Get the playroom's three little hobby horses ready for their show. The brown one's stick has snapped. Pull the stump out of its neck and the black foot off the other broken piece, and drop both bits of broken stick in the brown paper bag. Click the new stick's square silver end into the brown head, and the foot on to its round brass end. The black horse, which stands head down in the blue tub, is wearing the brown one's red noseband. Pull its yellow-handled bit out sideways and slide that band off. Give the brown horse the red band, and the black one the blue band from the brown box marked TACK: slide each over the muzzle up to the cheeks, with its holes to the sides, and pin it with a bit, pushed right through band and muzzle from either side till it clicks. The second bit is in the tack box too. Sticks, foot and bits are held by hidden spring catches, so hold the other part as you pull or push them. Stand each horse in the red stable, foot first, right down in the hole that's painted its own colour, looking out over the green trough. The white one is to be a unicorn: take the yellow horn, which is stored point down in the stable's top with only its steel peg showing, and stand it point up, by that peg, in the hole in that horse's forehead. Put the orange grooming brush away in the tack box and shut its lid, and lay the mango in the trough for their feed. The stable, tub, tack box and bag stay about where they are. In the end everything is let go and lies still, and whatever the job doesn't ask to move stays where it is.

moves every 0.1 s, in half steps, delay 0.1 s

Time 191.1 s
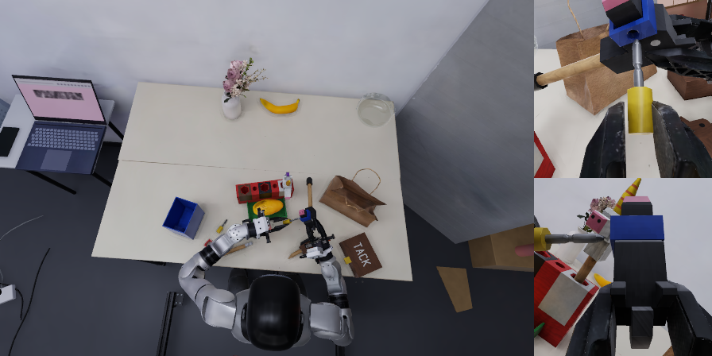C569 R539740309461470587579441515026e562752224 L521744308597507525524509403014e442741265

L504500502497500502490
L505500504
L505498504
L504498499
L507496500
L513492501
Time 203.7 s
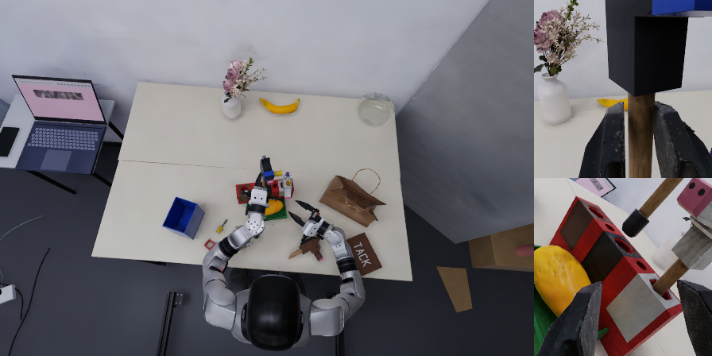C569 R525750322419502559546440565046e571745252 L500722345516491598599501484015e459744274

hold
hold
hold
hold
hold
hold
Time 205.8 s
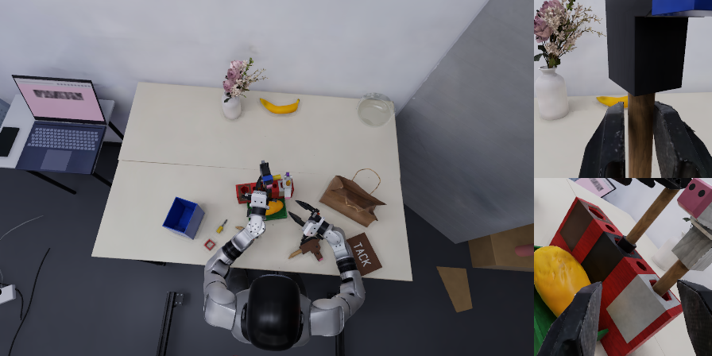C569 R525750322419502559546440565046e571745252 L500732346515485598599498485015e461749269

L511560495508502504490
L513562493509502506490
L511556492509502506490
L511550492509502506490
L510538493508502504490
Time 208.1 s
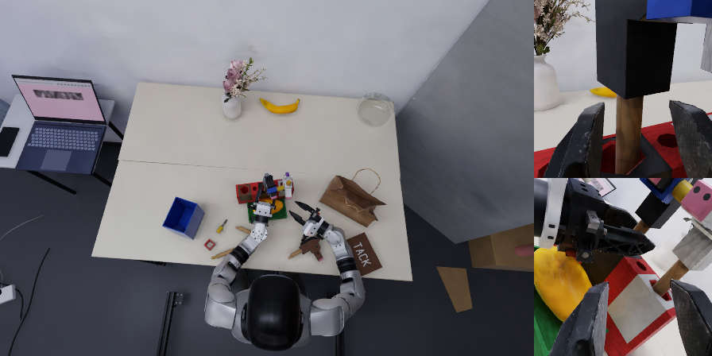C569 R525750322419502559546440565037e571745252 L504749344518478596598504483043e466753265

L492502503
L492502503
L494502502
L496502501
hold
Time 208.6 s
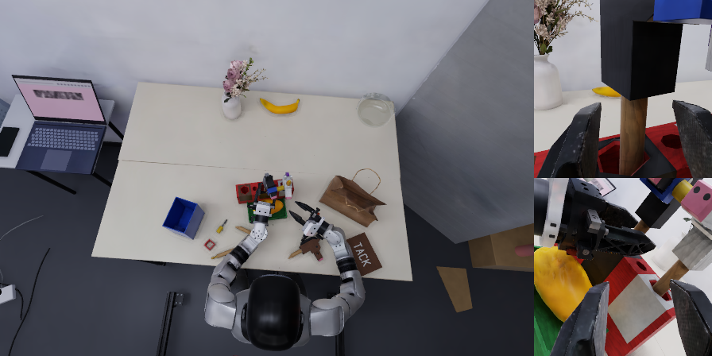C569 R525750322419502559546440565037e571745251 L503748344517478596599504484043e466753265

R503492493496502505500 L497500492
R505484486493504510500 L497500485
R510462466474512526500 L492498461
R516442451460518537500 L492496441502498499500
R499442427442518540500 L474484427499492496500
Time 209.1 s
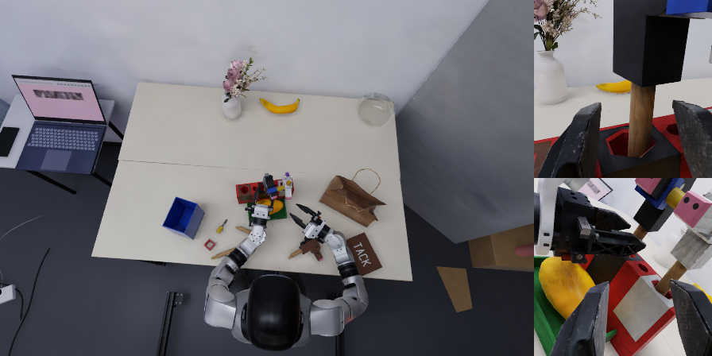C569 R526747317423501564556454569037e574743245 L500750339515480597599503486043e462754261

R478452415431514538500 L461472422498484494500
R447494413425506520500 L434458449490474493500
R424530416425498505500 L422450478482466496500
R407568434428490486500 L408448520473464500500
R399592442430484472500 L403454543465466506500
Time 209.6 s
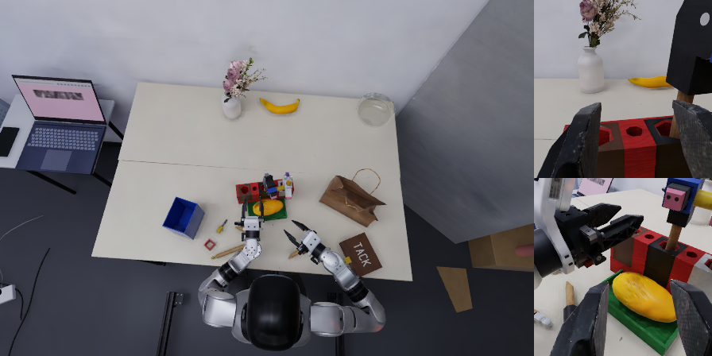C569 R515744301425522563564499577037e578737243 L486741331494488599600500506043e455754255

R396604462436478453500 L400450553469474508500
R397612474438474439500 L398448547473480510500e485468551
R406608497444470422500 L397440525485488506500e470470530
R418602513448470412500 L400432508495494504500
R443582527462476417500 L415436492504500502500
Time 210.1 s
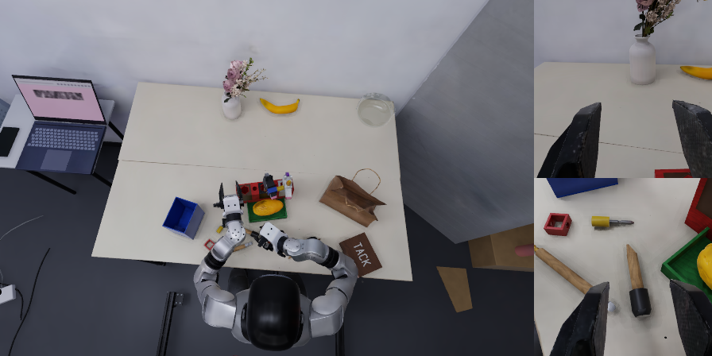C569 R489758301435569531547505588037e559734272 L465728339481503598598508519043e450749263

R465566533472484427500 L433440487509504499500
R488546528482492451500e415422532 L458460486509504499500
R500530527491498467500e445442516 L470474490506502498500
R505518514494502485500 L484488495
R503510510498502494500 L489494498
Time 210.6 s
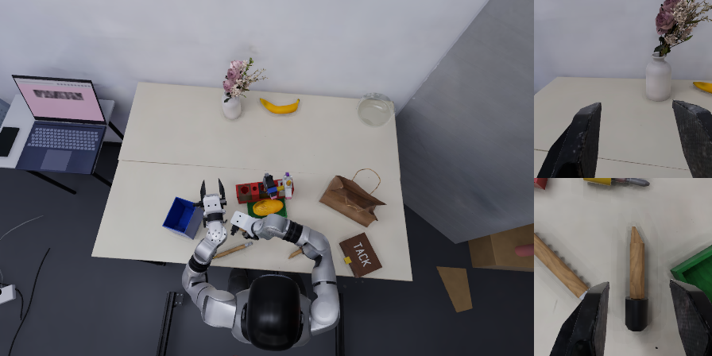C569 R483766305461591515539501592037e538719285 L456720337484498599598506516043e443745261

R503502508 L493500500
R501498509 L493500500
R503498508 L493500500
R503496508 L493500500
R502496506 L494502499
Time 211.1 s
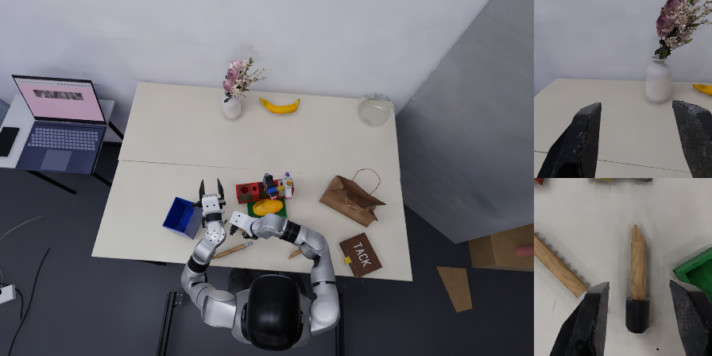C569 R483767305461591515539502592037e537718285 L456719337484498599598506516043e442745261

R501498504 L496502501
hold
hold
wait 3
R500520503502502499500
R500540503500504497500
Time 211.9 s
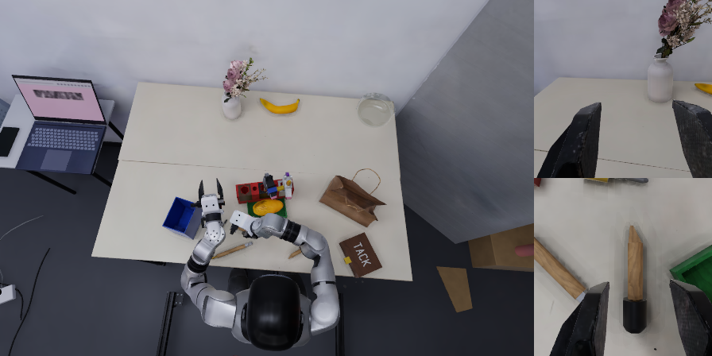C569 R483767306461591516540501592037e536719284 L455720337483498599598506517043e442745260

R492560503
R484568505
R483558507
R486548508
R492532506
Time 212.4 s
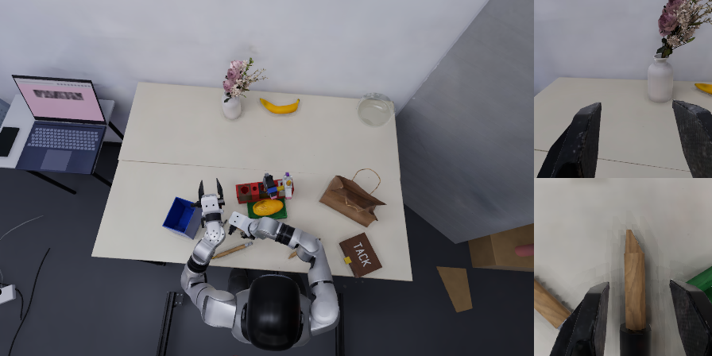C569 R481778308463591517542500591037e533723283 L455720337483498599598506517043e442745260

R494524502
R496514498
R498510494
R498506494
R500506493
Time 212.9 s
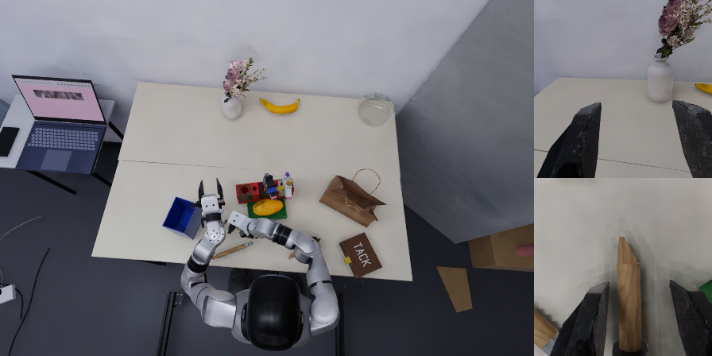C569 R480780308463591517542500591037e531724282 L455720337483498599598506517043e442745260

R498506494
R498506494
R499504496
R499502496
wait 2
R499500498500500500463
R500500500500500500463
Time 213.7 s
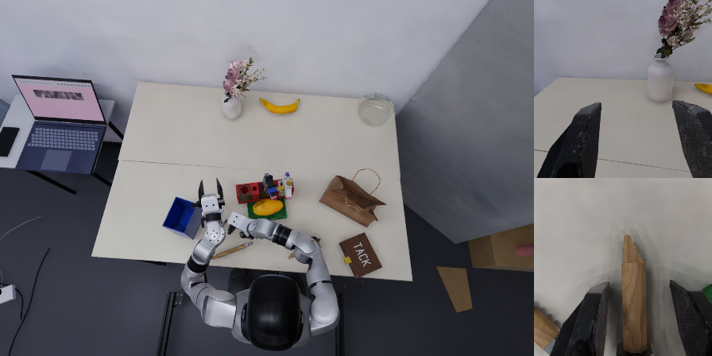C569 R480781308463591517542500591023e531724282 L455720337483498599598506517043e442745260

R500500500500500500478
R499500498500500500488
R500500500500502500488
R500500500500500500488
hold
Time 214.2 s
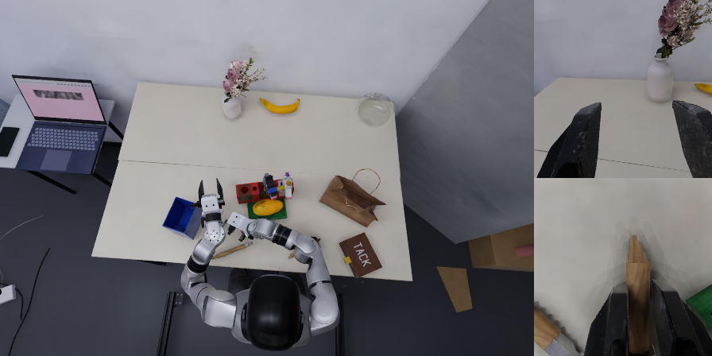C569 R480781308463591517542500591013e532724282 L455720337483498599598506517043e442745260

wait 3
R500492500
R500482500
R511460505501510509490
R521440512503520518490
R546434516507538537490
R558434515509548553490
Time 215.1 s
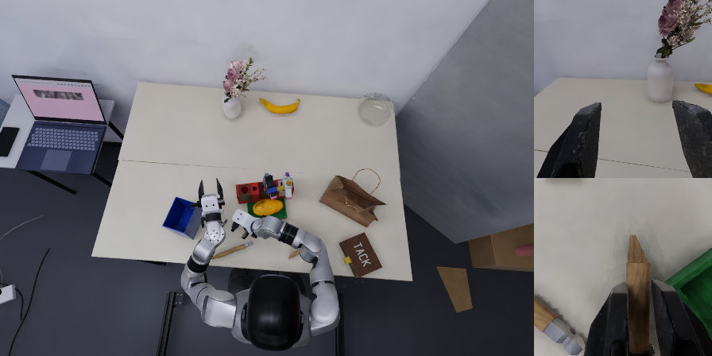C569 R485775310459588523552502585013e542727280 L455720337483498599598506517043e442745260

R575432515514560567490 L503502500
R575420518520564572490 L504504499
R584418513522568575490 L530518498494512499500
R588416513522570575490 L556534496490522497500
R595420518524572574490 L591556489485536496500
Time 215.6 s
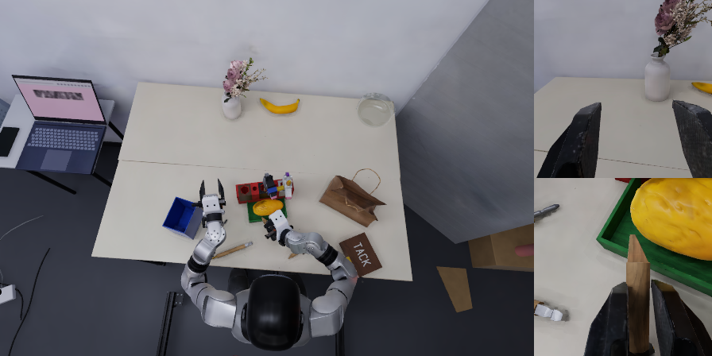C569 R506767309443561554581531550013e565742260 L459722337488500599599506512043e443746260

R598424523527572572490 L614570479483544493500
R597436531528572569490 L623576465480552490500
R596448537525570566490e466538399 L626576455479554488500
R575460535522556554490 L621574439478556484500
R562476527515544538490 L619574426476558480500
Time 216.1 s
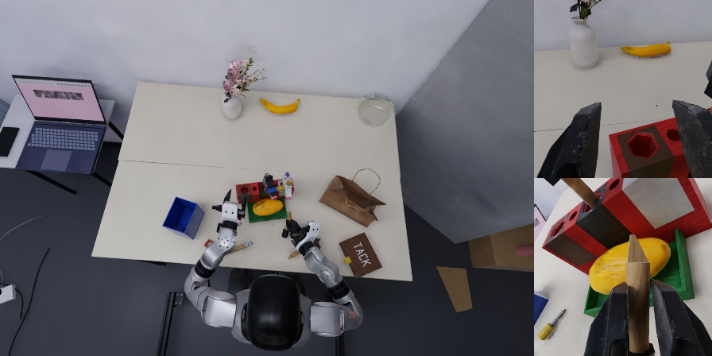C569 R525758314459526588572568514013e568750236 L483738330524515596597498476043e445749254

R535488514509524519490 L610570413476558478500
R515494504504510509490 L607564405476560473500
R503496498 L604560398476558468500
R499498496 L602558396475556466500
R496500495 L586550408476548468500
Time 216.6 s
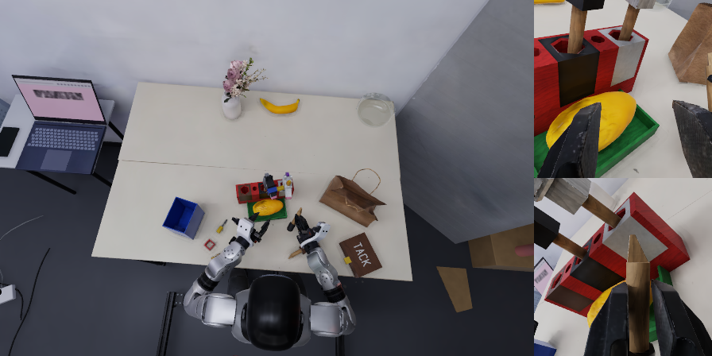C569 R530757317467519592568573509013e564753232 L504753310565522573576471442043e445752244

R495500494 L574542419480540472500
R496500495 L552528442486528478500
R495498496 L535518460489518485500
R496498498 L518508477494510492500
L513504483496506495500
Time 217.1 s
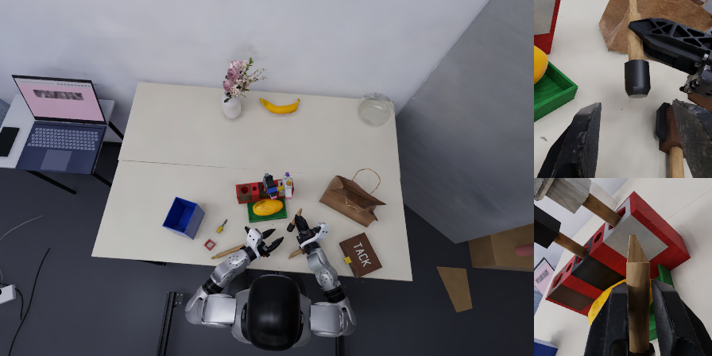C569 R530757316467519592567573509013e564753232 L514759300580519557559457432043e446753239

L509502489
L507502490
L506502491
L506500491
L505500494
